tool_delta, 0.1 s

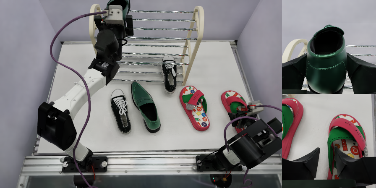R 458 885 404, -26 28 93, 96 1 27, 37. L -98 514 647, 0 -24 97, 100 -1 0, 76. Camera 948, 0 87 50, 100 0 0

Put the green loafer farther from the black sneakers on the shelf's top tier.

R500500500500500500499 L489499497500503499489
